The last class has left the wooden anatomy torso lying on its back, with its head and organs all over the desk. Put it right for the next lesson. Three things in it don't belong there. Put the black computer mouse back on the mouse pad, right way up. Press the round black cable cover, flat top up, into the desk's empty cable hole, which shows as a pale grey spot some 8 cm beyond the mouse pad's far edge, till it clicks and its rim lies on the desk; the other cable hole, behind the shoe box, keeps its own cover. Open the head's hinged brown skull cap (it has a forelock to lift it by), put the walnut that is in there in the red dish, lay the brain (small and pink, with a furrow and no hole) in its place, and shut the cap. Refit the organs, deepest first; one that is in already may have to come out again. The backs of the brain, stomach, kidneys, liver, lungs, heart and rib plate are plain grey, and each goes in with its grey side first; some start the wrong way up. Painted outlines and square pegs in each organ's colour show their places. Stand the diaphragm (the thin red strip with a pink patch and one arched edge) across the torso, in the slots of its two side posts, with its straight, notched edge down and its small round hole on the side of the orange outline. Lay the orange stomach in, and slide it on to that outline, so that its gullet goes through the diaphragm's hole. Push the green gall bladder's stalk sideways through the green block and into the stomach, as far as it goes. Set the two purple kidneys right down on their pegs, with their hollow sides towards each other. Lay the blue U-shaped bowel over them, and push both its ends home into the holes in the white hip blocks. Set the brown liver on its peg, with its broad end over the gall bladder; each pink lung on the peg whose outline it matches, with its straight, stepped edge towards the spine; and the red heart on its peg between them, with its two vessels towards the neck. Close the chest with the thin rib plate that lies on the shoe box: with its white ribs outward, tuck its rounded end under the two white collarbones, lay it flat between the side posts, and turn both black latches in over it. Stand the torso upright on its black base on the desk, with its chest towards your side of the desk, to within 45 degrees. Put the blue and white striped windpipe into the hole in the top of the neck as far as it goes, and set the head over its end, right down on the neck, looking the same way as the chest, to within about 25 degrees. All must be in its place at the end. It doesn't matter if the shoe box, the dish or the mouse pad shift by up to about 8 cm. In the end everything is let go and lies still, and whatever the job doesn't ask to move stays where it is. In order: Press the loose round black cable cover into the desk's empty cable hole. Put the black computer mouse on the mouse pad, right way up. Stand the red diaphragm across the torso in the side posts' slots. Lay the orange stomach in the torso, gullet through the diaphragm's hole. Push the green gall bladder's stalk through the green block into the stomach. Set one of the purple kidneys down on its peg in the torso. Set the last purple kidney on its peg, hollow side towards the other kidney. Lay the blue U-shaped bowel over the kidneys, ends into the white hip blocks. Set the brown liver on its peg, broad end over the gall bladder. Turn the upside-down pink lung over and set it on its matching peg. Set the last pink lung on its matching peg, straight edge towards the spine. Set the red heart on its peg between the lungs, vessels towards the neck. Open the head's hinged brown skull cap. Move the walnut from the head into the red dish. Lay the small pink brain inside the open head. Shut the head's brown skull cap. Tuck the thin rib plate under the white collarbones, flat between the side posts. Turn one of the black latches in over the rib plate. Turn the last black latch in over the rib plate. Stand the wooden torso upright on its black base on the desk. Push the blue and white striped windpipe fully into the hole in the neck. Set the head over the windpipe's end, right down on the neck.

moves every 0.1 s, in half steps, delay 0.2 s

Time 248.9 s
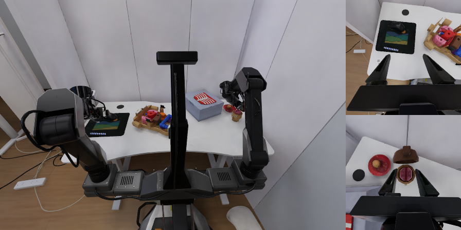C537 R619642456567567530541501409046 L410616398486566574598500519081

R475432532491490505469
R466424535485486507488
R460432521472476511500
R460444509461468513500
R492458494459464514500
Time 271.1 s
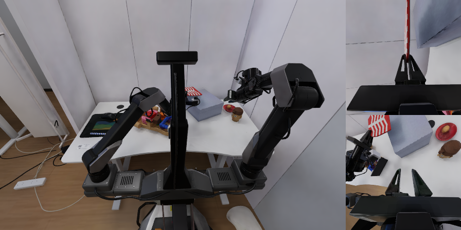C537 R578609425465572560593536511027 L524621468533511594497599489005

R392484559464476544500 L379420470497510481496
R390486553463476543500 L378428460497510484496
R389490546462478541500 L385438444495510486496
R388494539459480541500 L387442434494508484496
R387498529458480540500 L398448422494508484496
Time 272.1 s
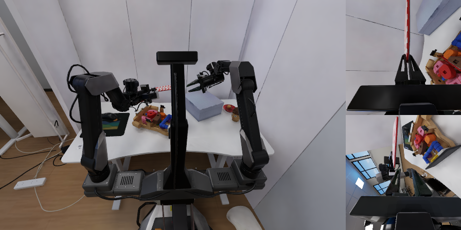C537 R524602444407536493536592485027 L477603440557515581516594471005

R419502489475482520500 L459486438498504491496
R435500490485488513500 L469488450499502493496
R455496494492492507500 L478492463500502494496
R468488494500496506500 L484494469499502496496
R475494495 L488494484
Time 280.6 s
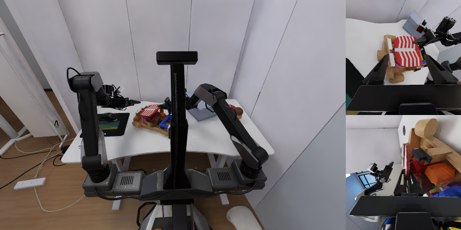C537 R479641452408531524528595486005 L446629445576537553564443448089

L494508505
hold
hold
hold
hold
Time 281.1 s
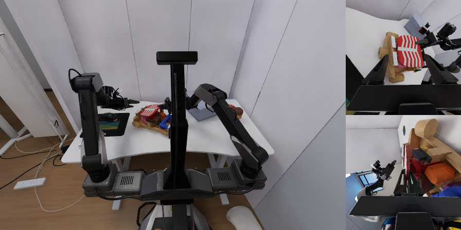C537 R479641452408531524528595486005 L444632447577537552562436454089

R497500500498496501496
R493500501498492501496
R490500504498494501496
R490502504496494501496
R490502501496494501496
R493502501
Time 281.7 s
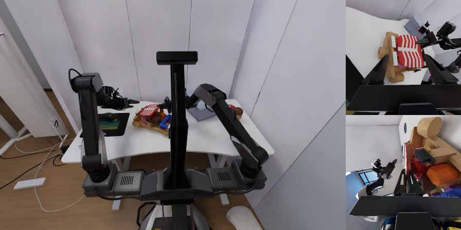C537 R478640452407530520527595486005 L444632447577537552562436455089

R496500501
hold
hold
hold
R494500500500498500496
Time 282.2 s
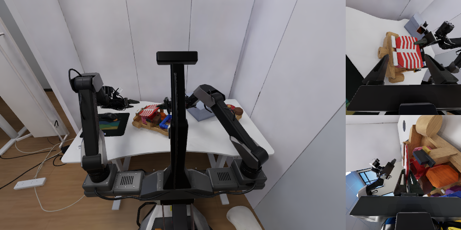C537 R477641453406530518528595485005 L444632447577537552562436455089

R492500499
R490500501
R490502501
R490504501
R489504499
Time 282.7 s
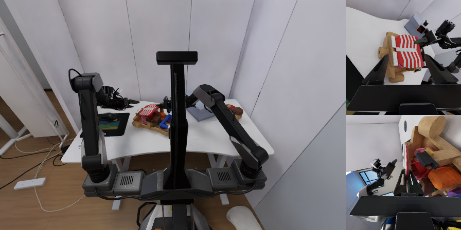C537 R476640453406530518527595486005 L444632447577537552562436455089

R489506499
R487506498
R500500500
R500500500
hold
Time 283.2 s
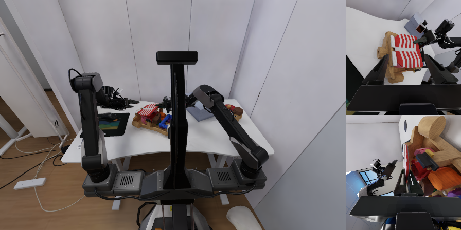C537 R475641454406529517527595486005 L444632447577537552562436455089

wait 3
R497502497
R496502495
R495504494
R495506494
R493506495
R493506495
R492508497
R489508496
R500500500
R500500500
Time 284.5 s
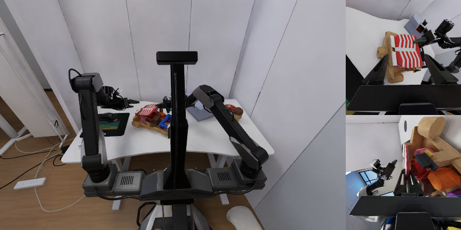C537 R475641454406529517527595486005 L444632447577537552562436455089

hold
hold
hold
hold
R500500497
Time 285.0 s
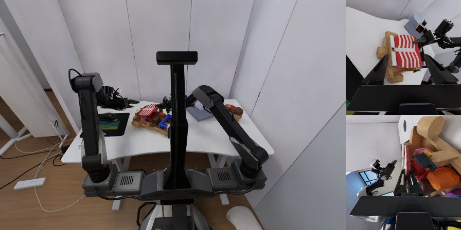C537 R475641454406530517528595485005 L444632447577537552562436455089

R502500493501500502496
R502498493
R501498492
R499494496
R499494496
R500494497
R499496498
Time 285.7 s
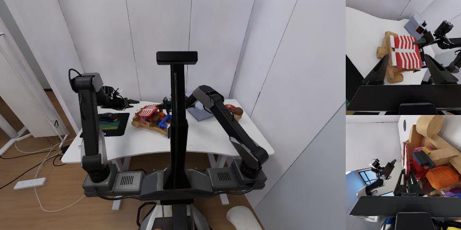C537 R475642453406529517527595486005 L444632447577537552562436455089

R499496498
hold
hold
hold
hold
hold
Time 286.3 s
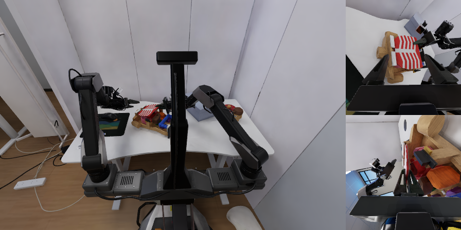C537 R475641453406529517527595486005 L444632447577537552562436455089

hold
R498500501
R496500501497498500496
R494502502
R494502505
R493504504
R491508502
R491508502
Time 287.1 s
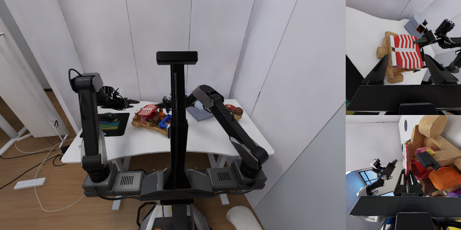C537 R474640454406529517527595486005 L444632447577537552562436455089

R500500500
R500500500
hold
R500504500
R499506498
R496506498502498499496
R496508498
R496506501
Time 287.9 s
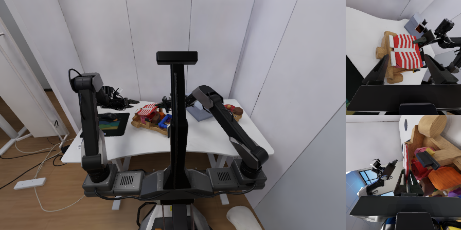C537 R474641454406529516527595486005 L444632447577537552562436455089

R496510501
R496512501
R493510501
R493510501499502498496
R491510502
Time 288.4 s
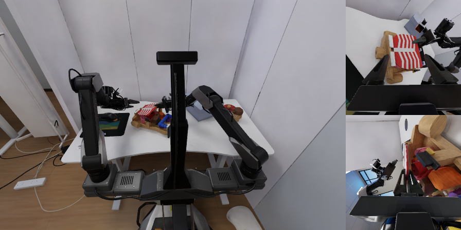C537 R473641454406529516527595487005 L444632447577537552562436455089

R489510502
R489510502
R489510502
R492510499
R494510500
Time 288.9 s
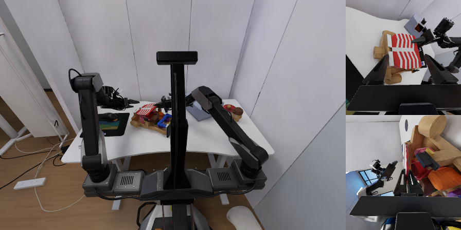C537 R472641455406529516527595487005 L444632447577537552562436455089

R496510498
R496510498
R496510498
R496510498
R497508497
R497508497
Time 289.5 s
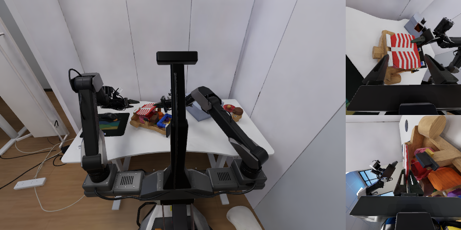C537 R471641456406529516527595487005 L444632447577537552562436455089

hold
hold
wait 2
R507500499
R512502495498498501496
R510500496
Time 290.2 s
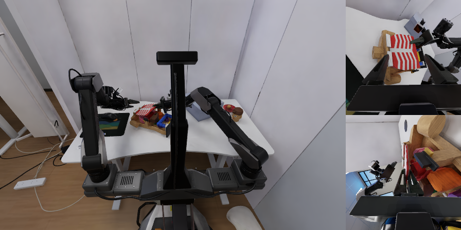C537 R470642455406530517527595487005 L444632447577537552562436455089

R505492503
R502486506
R501484504
R501486504
R501486504
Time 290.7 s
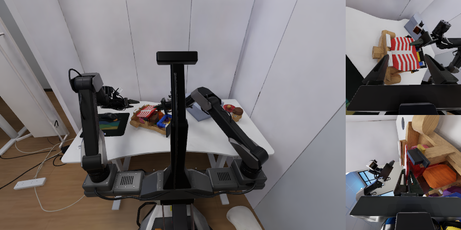C537 R472644454406531515529595484005 L444632447577537552562436455089

R500488506
R502488506
R501490504
R501492504
R500496503
hold
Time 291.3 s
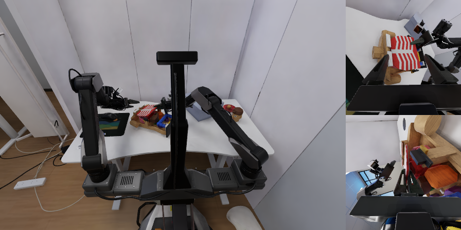C537 R472643454406530515528595485005 L444632447577537552562436455089

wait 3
R500498500
R499496498502500499496
R499496498
R499496498
hold
hold
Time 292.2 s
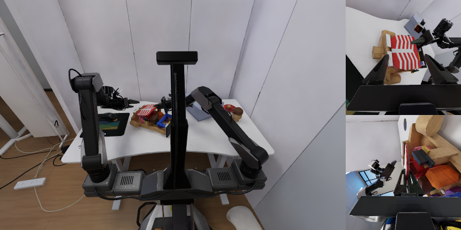C537 R472642455406530516528595486005 L444632447577537552562436455089

hold
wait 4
R497502500
R494502502497500500496
R493502504
R493504504
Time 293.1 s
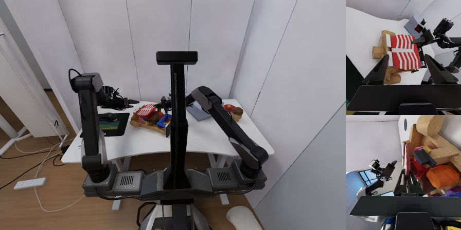C537 R472641455406530516528595486005 L444632447577537552562436455089

R493506501
R493508501
R491510502
R491512502
R491512502
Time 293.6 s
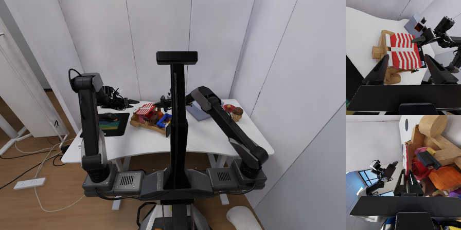C537 R471640456406530515528595486005 L444632447577537552562436455089

R489512502
R489512502
R490512501
R500500500500500500496
R500500500
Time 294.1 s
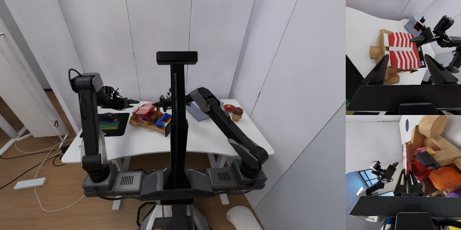C537 R469640457406529515527595487005 L444632447577537552562436455089

hold
R500504500
R500504500
R497504500
R497504500
R494502500
R494502500
R494502500
